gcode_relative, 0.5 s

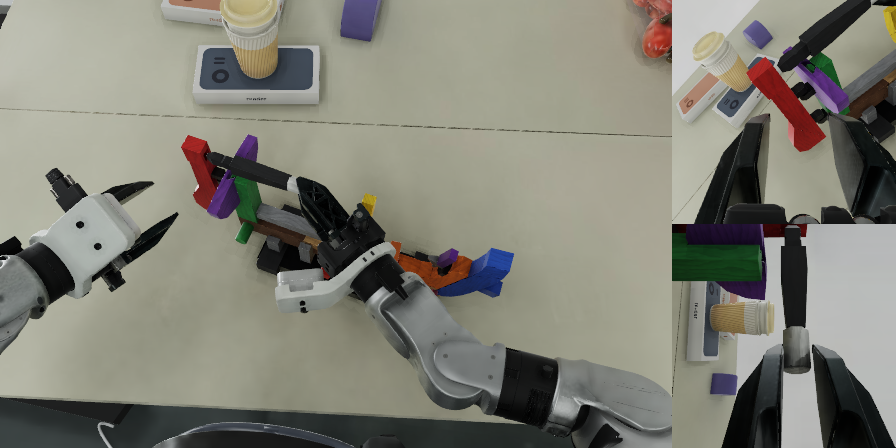R 321 52 179, 70 72 -1, 1 0 100, 13. L 276 185 199, 80 -46 -38, -60 -67 -45, 32. Camera 62 -18 683, 41 6 -91, 14 -99 0

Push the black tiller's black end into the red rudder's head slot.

T1 G91 G1 X1.4 Y9.7 Z-0.4 A0.0 B0.0 C0.0 S0.0
T2 G91 G1 X0.0 Y0.0 Z0.0 A0.0 B0.0 C0.0 S32.0
